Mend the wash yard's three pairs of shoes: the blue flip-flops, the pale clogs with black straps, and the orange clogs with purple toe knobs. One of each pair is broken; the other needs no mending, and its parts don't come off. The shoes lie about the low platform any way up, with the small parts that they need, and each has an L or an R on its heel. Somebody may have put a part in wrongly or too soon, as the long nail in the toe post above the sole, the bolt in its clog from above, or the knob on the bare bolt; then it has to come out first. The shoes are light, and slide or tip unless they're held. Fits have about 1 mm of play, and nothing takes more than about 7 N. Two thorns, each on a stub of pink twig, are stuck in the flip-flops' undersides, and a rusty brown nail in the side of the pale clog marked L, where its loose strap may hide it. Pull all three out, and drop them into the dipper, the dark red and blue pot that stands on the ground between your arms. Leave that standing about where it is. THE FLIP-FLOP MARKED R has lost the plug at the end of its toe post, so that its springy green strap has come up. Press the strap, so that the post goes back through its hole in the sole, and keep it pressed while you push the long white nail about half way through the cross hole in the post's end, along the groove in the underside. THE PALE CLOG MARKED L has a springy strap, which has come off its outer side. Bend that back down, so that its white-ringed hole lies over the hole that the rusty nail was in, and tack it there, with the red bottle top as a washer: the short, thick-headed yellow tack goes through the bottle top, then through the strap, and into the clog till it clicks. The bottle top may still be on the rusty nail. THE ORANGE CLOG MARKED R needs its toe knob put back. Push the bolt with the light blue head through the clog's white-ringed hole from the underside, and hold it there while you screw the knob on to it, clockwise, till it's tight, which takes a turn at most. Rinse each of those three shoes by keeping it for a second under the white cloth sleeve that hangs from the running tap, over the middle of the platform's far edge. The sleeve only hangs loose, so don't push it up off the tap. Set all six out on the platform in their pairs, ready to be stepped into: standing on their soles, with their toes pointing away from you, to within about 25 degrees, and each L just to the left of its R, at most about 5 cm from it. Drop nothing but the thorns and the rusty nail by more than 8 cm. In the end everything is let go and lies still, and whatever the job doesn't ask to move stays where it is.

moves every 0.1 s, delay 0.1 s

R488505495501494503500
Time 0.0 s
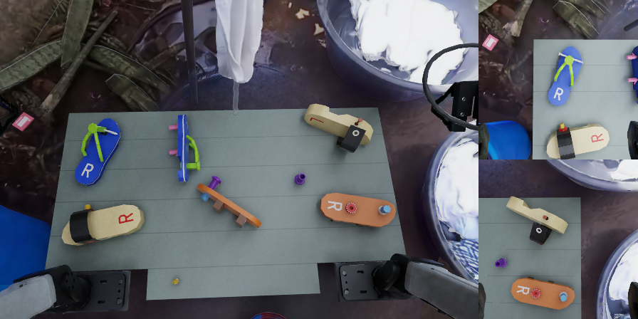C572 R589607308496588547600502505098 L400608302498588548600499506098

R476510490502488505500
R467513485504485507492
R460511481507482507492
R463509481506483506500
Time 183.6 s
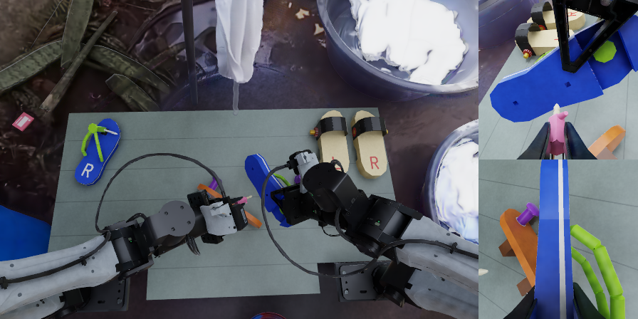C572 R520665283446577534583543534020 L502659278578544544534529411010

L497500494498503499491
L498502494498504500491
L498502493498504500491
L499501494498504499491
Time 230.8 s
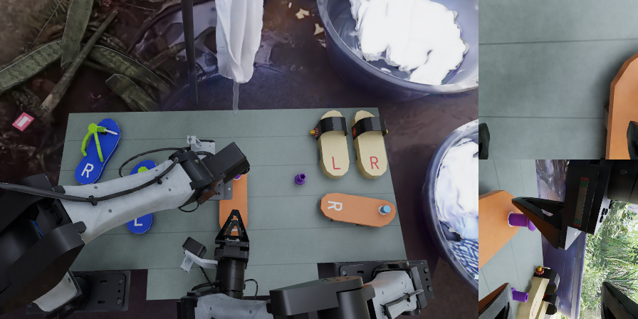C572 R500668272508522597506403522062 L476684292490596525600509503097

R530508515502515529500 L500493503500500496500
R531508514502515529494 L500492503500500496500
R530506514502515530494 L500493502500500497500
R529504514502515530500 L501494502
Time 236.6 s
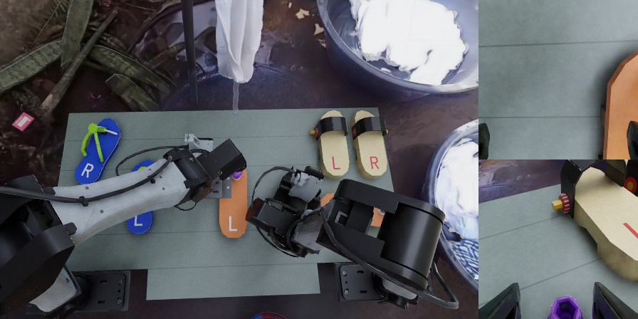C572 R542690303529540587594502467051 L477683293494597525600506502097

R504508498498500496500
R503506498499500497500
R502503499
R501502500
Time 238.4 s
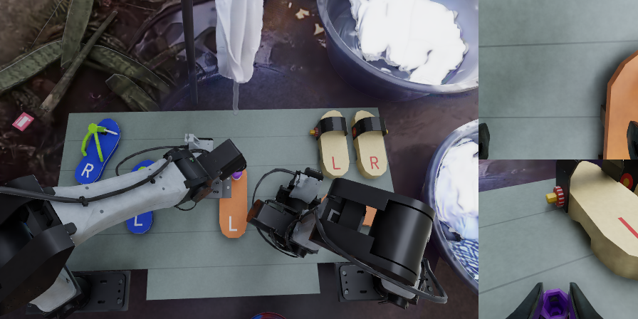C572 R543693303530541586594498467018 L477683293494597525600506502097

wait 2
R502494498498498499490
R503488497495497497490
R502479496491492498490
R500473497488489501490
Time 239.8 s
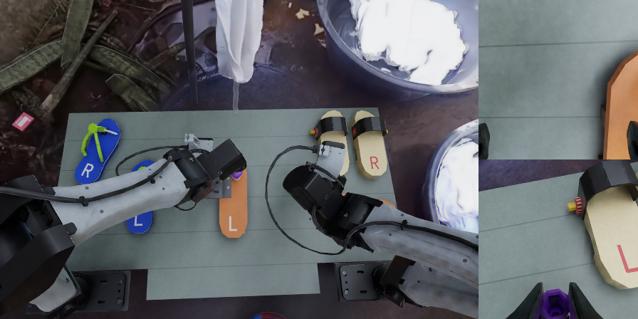C572 R543673303503573568599506488018 L477683293494597525600506502097

R483495498477489509490
R483499497477490508490
R483500498477492508490
R485504497476493508490
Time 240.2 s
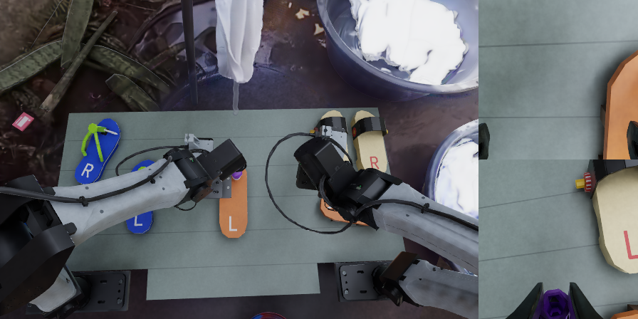C572 R542672302497588548599507492018 L477683293494597525600506502097

R485504498476494508490
R484505499477495508490
R483507499477496508490
R484509498476497508490
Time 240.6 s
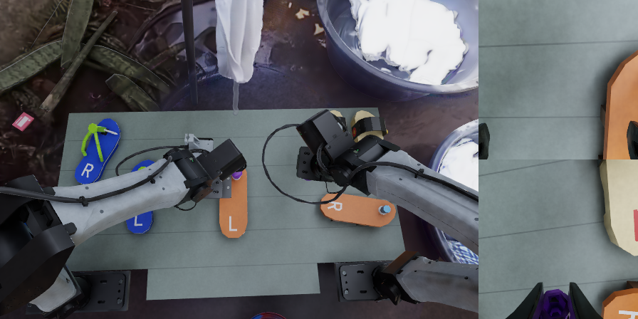C572 R541674302495597523599507491018 L477683293494597525600506502097

R484511498476499508490
R484512499477501508490
R484515498477503508490
R484517498477504508490
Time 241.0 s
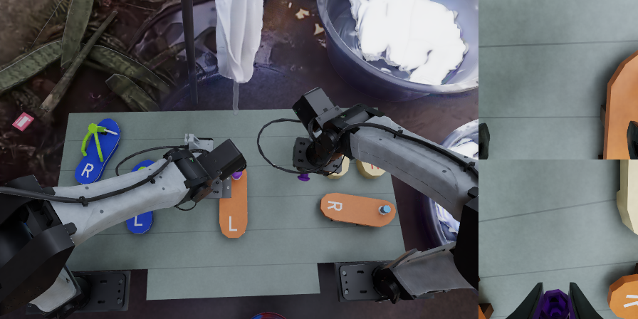C572 R540678302493600498599507486018 L477683293494597525600506502097

R484520498477507508490
R484522498477510507490
R485526498480511506490
R486528498484511504490
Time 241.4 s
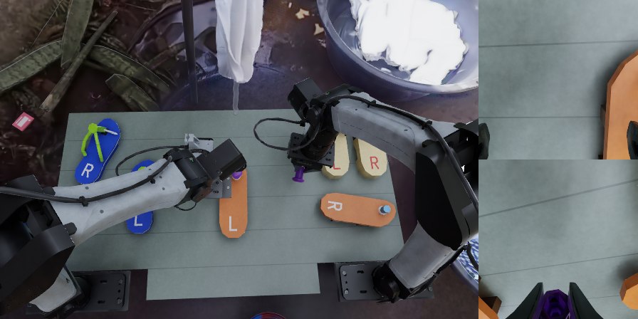C572 R538686302490596476597504477018 L477683293494597525600506502097

R488524498487509503490
R491520497491507502490
R493516497493506502490
R495514497495504502490
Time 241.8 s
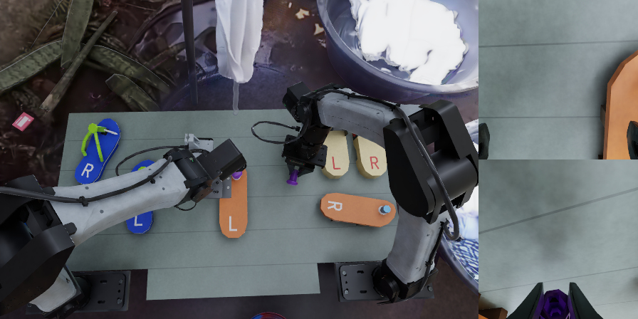C572 R536693301490594467596500472018 L477683293494597525600506502097

R494514498496504502490
R495512498497503502490
R495512498497503502490
R495510497497503502490
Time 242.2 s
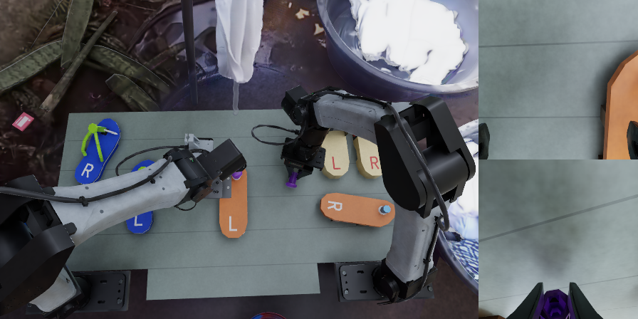C572 R536696300490593465596499471018 L477683293494597525600506502097

R496511496497503502490
R496511496497503503490
R496510495497503502490
R497508493496503502490
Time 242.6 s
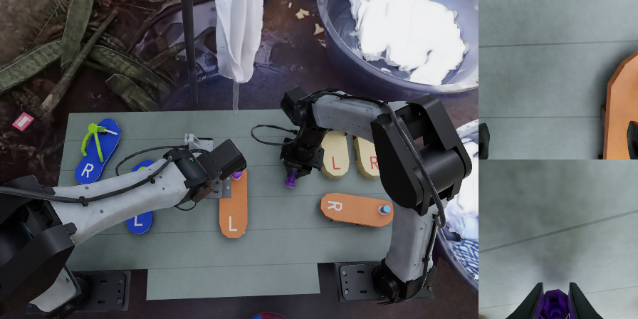C572 R536697301489593466596500471018 L477683293494597525600506502097

R498507493496503502490
R498506493496503502490
R498506493496503502490
R498506493496503502490
R499506493496502501490
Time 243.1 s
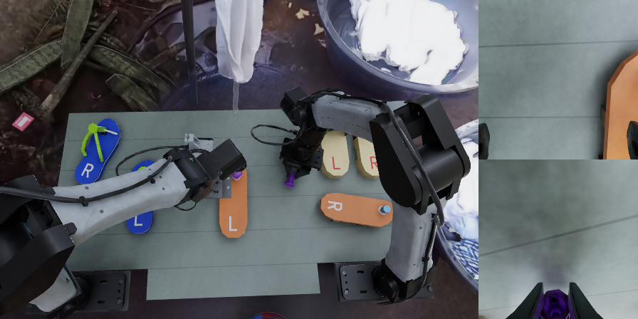C572 R535698301488593465595501470018 L477683293494597525600506502097

R500504494497501501490
R500502496
hold
hold
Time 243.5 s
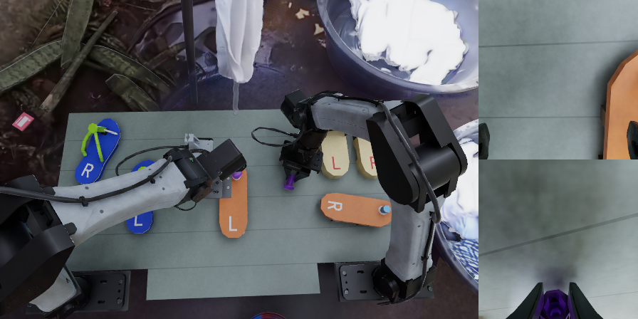C572 R535699299487592463595501469018 L477683293494597525600506502097

hold
hold
R500500500500500499516
R500500500500500499516
R497492510504499501513
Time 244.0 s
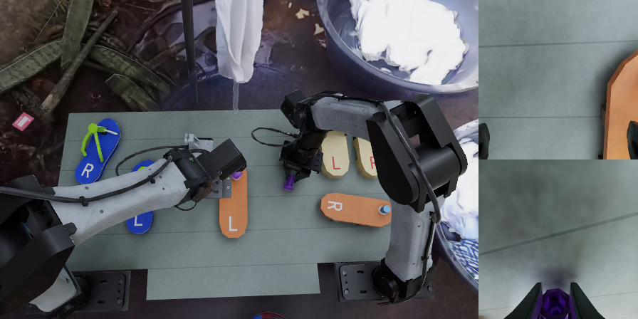C572 R535699299487592463595501468032 L477683293494597525600506502097

R494484519507497502500
R497474523508496502500
R501464527508495502500
R506459524509491502500
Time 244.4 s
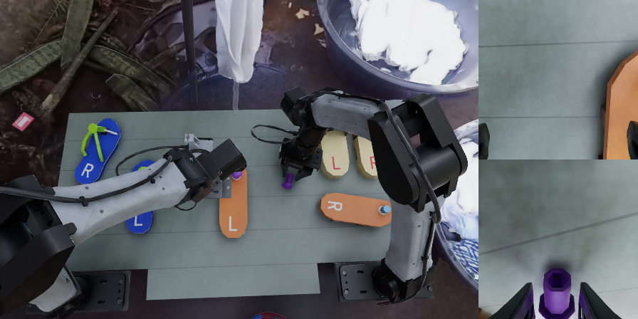C572 R535696301487591462595500469032 L477683293494597525600506502097

R509455525511486502500
R512464512509479502510
R516475500507474501510
R516483493506471501512
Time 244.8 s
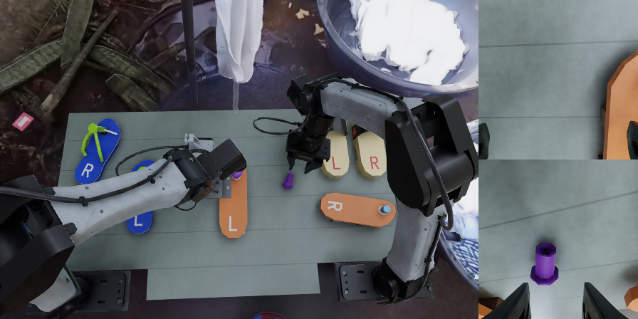C572 R539688303492592463598502482042 L477683293494597525600506502097

R515485490506469501508
R515485490506468501512
R516484491506467501508
R515484491506466502511
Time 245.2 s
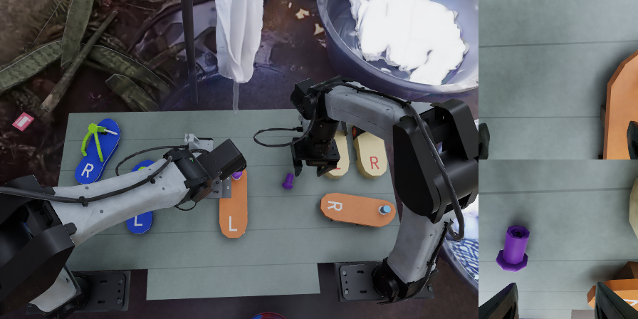C572 R545687299500593463600502507057 L477683293494597525600506502097

R515485492506466502508
R515486492506466502512
R514486492506466501508
R514486493506466501512
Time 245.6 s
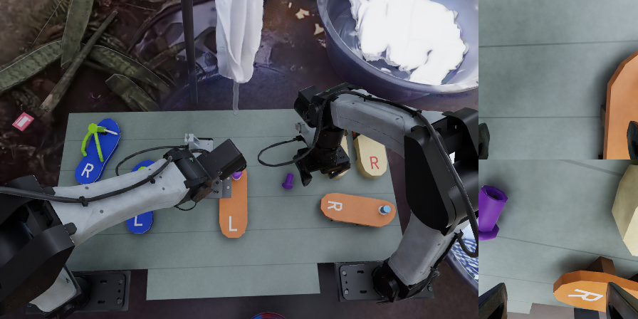C572 R551685294509594466594503535072 L477683293494597525600506502097

R514486494506466501508
R514487494506466502511
R514487494505466502508
R514487493505466501512
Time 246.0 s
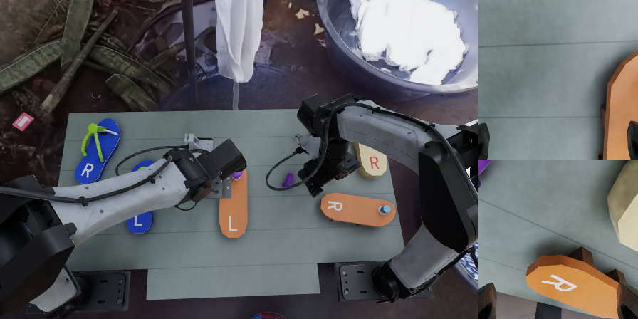C572 R556684291516595472580504559087 L477683293494597525600506502097

R514488493505466501508
R514488493505466501507
R515488493505466501500
R515488493504465500500
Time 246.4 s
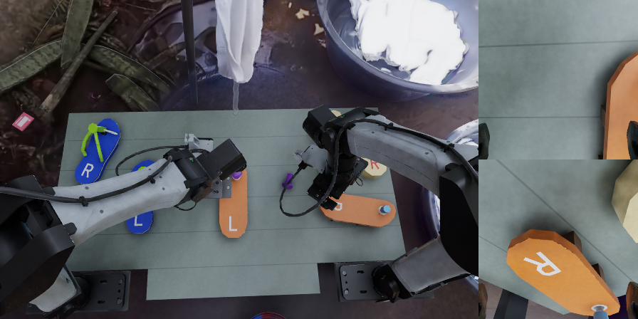C572 R561682287522595480560503580097 L477683293494597525600506502097

R514489493504465500500
R514490494504466500500
R514490493504467500500
R513493493504472501500
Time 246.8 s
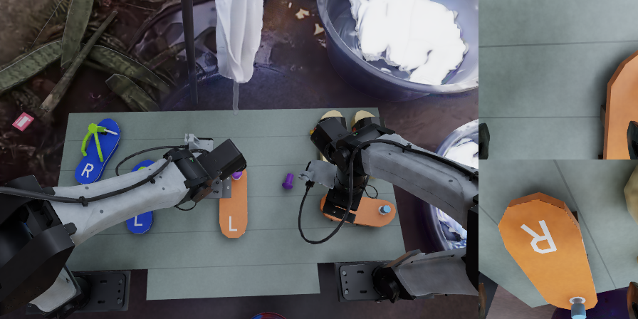C572 R566681283525596489535502594097 L477683293494597525600506502097

R512497494503477501500
R509498497502483501500
R507501499501489500500
R505502501502493500500
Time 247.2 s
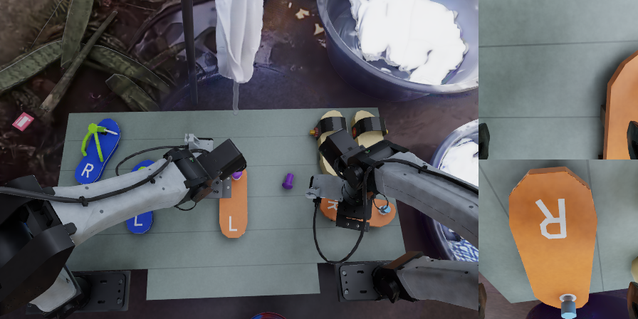C572 R569682280525597494519501598097 L477683293494597525600506502097

R505502500502495499500
R505502500501496499500
R505503500501497499500
R505504500
